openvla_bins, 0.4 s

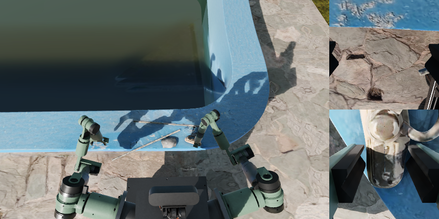R 231 237 1443, -1 50 86, 38 -80 47, 39. L -440 233 1346, -3 53 85, 100 1 3, 75. Camera 1388, 1 -50 -87

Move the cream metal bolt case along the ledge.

128 130 130 128 128 128 118 128 128 128 128 128 128 255
